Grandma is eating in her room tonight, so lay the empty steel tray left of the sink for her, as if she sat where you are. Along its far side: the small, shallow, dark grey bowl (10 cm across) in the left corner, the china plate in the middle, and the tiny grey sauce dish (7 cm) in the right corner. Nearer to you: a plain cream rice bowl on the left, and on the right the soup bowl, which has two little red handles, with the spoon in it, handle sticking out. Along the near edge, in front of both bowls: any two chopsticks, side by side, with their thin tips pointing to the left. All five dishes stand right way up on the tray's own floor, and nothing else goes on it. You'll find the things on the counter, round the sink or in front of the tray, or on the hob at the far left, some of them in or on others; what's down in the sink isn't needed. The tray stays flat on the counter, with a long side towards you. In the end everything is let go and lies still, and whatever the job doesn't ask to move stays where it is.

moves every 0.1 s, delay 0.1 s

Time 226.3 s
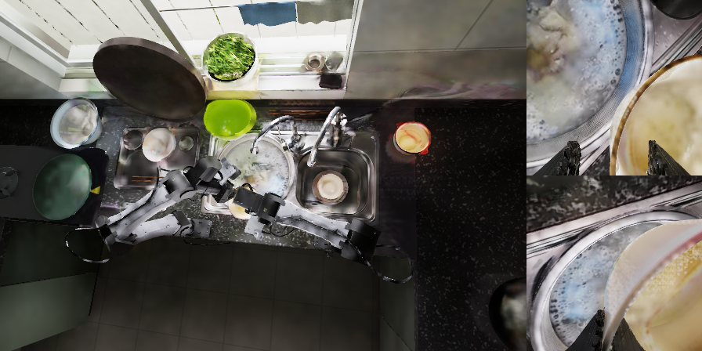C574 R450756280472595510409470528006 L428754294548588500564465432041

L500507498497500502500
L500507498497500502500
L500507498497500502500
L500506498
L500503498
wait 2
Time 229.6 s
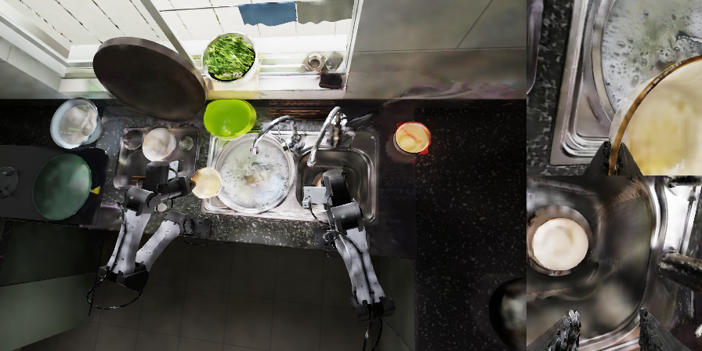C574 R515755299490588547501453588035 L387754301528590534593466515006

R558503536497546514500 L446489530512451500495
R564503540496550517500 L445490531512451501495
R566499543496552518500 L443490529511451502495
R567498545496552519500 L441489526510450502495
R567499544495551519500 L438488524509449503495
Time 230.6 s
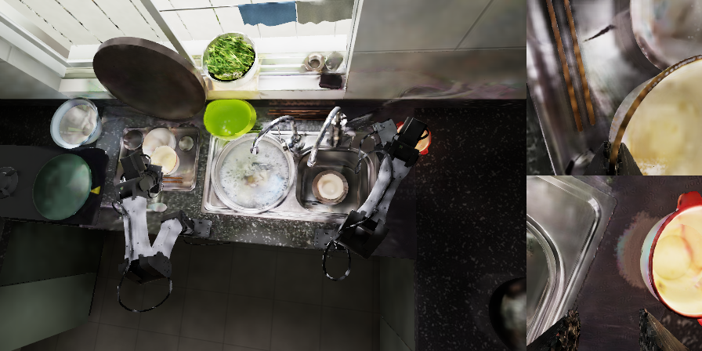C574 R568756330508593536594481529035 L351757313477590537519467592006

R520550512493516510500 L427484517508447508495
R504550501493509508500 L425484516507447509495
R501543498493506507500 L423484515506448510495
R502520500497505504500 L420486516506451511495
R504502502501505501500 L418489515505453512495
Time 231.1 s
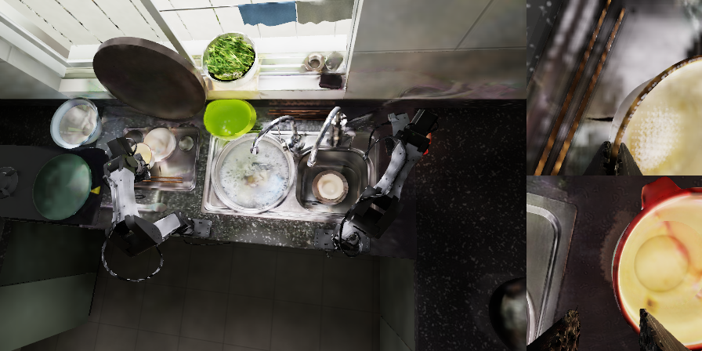C574 R575766335506594532598488515035 L327762321462592510457473586006

R504501501501504501500 L434499512504465512495
R503502499500504502500 L450509508503477512495
R502502498499504502500 L470509500502487510495
R502503497499504502500 L480507496501492509495
R502503497499504502500 L486503495500494507495
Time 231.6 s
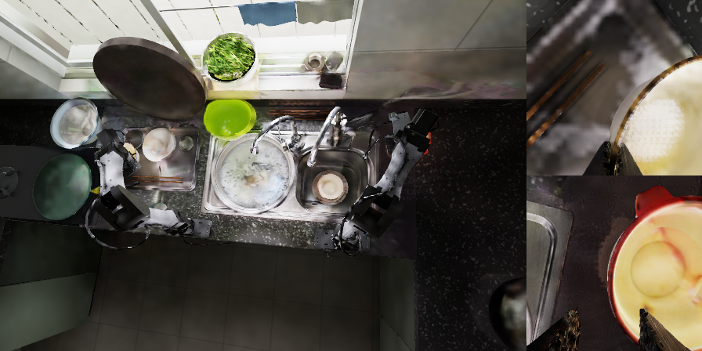C574 R576766336507594534598487515035 L314768326458591501437470572006

R502503497499504502500 L490500497501495504495
R502503497498504502500 L489495498501496505495
R502503497498504502500 L489494498501496505495
R501503497498504502500 L489494497500496505495
R501503497498503502500 L489495496500496505495
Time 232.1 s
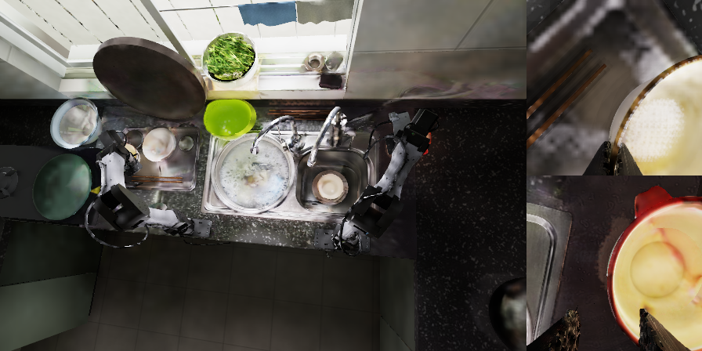C574 R576766336507594534598487514035 L314770326458591502437470571006

R501503497498503502500 L489495496500496505495
R501503497498503502500 L490495496500496505495
R501503497498503502500 L490495496499496505495
R501503497498503502500 L490495496499496504495
R501503497498503502500 L490495496499496504495
R501503497498503502500 L490494496499496504495
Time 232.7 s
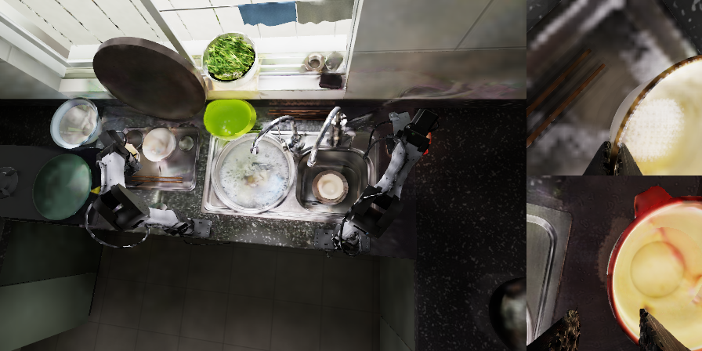C574 R576766336507594534598488514035 L314771326458591502436469571006

R501503497498502501500 L490494496499496505495
R501503497 L490493496500496505495
R500503497 L490493495500496505495
R503510503498501500512 L486498494499496506495
R505518508499502500512 L482503492499494508495
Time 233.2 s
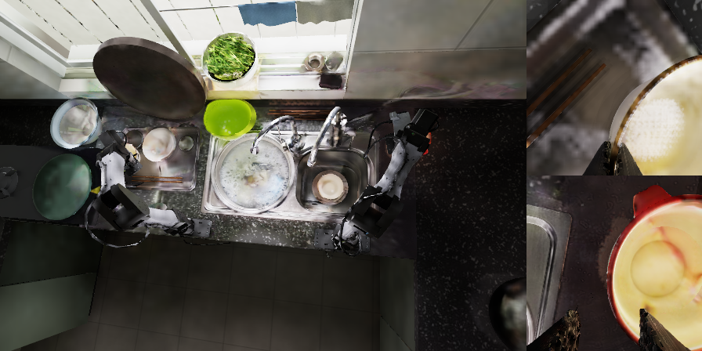C574 R576766336507594534599488512038 L314771326458591502436469571006

R506523511498502499507 L483509492499494508495
R507528512 L484512493498495508495
R506529510497501499500 L484511494498495508495
R505527508497500499500 L484508495499496508495
R504526505497500498500 L484504495499496508495
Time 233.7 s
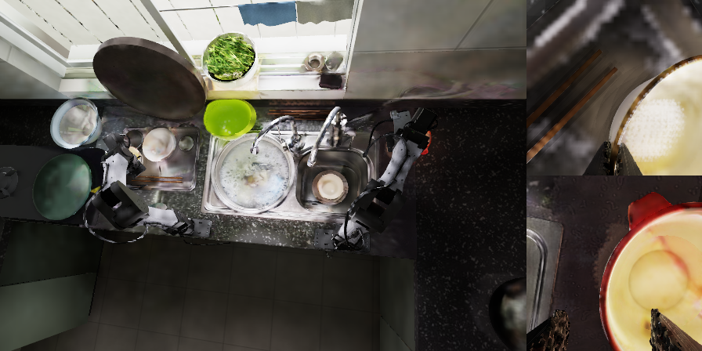C574 R577771340507594534599489511047 L314777325459591501436470570006

R504526503497500498500 L484502494498495508495
R503526502497501499500 L489503495498496505495
R502527500496501499500 L493504496498498503495
R501527499495501499500 L495504495498498503495
R500526498495500499500 L496503493497498502495
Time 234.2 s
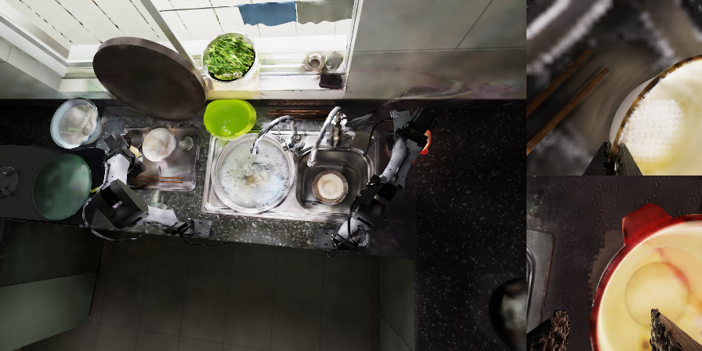C574 R578774342508593535599488510047 L312779327456590503436466569006

R498520498496500500500 L496503493497498502495
R497514497496500501500 L496503492496498502495
R497513496496500501500 L497503492496498502495
R497513496496500501500 L496503492497498502495
R497513496496500501500 L496503492497497502495
R497513496496500501500 L496503492496497502495
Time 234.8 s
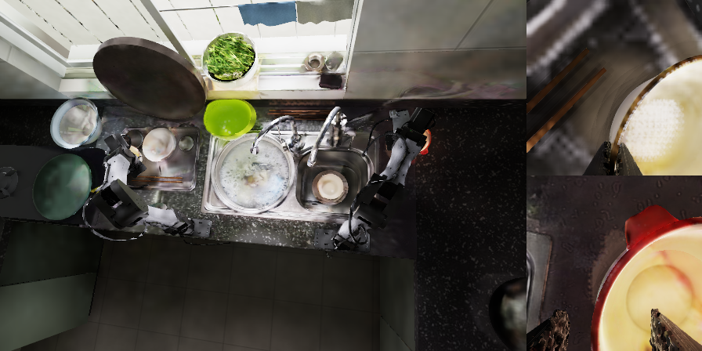C574 R578775342508593535599488510047 L312779327456590504436466569006

R497513496496499501500 L497503492496498501495
R497513496496499501500 L496503491496498501495
R498512496497500501500 L496503491496498501495
R498510496497500501500 L497503492496498501495
R498510496497500501500 L497503492496498501495
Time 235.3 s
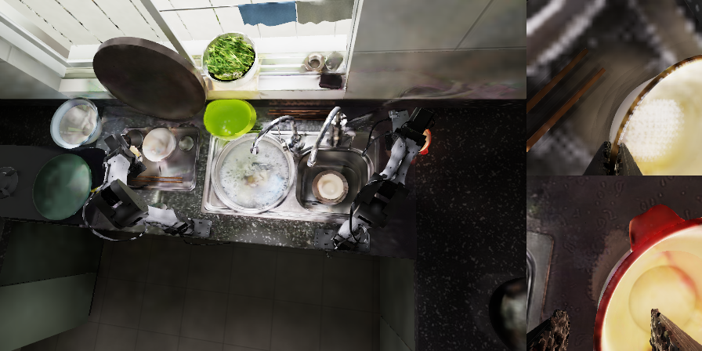C574 R578776342507593535599488511047 L312779327456589504436465569006

R498510496497500501500 L497503492496498501495
R498510496 L497503492496498501495
R498510496 L497503492496498501495
R498509496 L497503492496498501495
R499507497 L497503492496498501495
R500503498 L498502493497498501495
L499502494498498501495
L499502494
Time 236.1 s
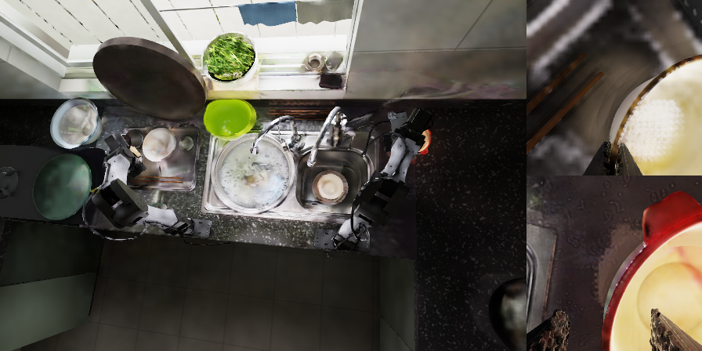C574 R577778342506594533599490511047 L311779327454589503436465569006

L499502494
L499502494
L500502493497499500495
L500502493497499500495
L500502493
L499502494
L499502494
L500502494
L500502494
R500499500500500500460 L500502495498499500531
R500499500500500500460 L500502494498499500531
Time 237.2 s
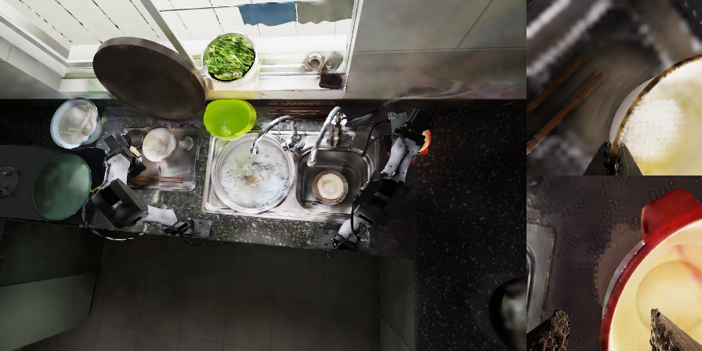C574 R577778341506594532599489511038 L311779327454589503436465569010

R500499500500500500472 L500501495498499500522
R500499501500500500492 L499498496
R500499501500499500493 L498497496
R501499501500500500493 L498497496
L498497497
L499497497
L499497497
L499497497
L499497497
L499497497
R501476501502499498493 L501500494498499500500
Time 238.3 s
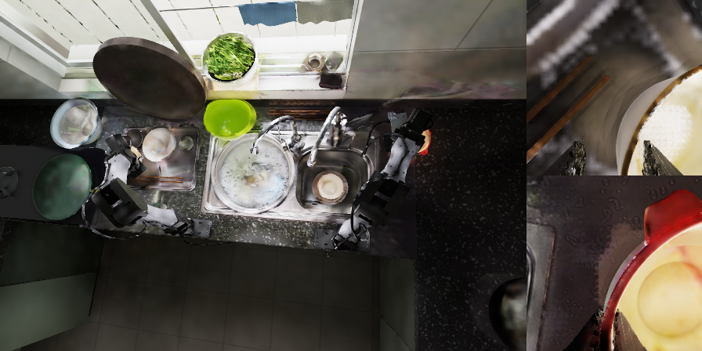C574 R577779341506594532599489511008 L311780326455589501436466569036

R501453501504499496493 L504503491496499498500
R494439495505495496493 L510489489496500497500
R489427492507491495493 L514474488496501497500
R472433471507488496493 L528461492496511494500
R457445453506486497493 L540449499498521492500
